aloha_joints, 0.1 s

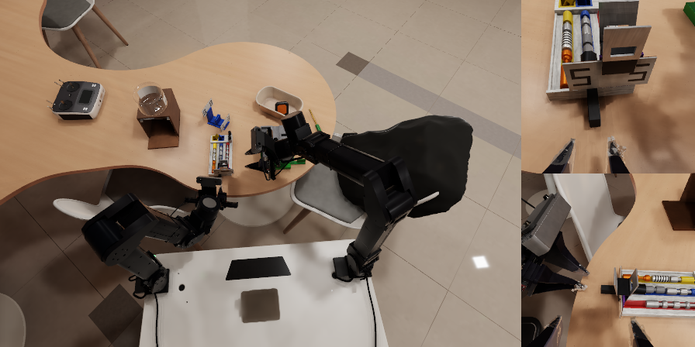R joints 27 97 65 -12 -50 -38, 317 4 159, 4 89 -46, 100 -5 -1, 44. L joints -49 92 15 45 -33 -17, 285 123 34, 86 -17 -47, -20 -98 -1, 21. Camera -139 -7 927, 47 -2 -88, -7 -100 -1
[-0.859, 1.610, 0.268, 0.782, -0.569, -0.302, 0.24, 0.480, 1.687, 1.129, -0.214, -0.871, -0.664, 0.50]

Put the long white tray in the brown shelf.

[-0.875, 1.644, 0.269, 0.828, -0.622, -0.331, 0.24, 0.480, 1.687, 1.129, -0.214, -0.871, -0.664, 0.50]
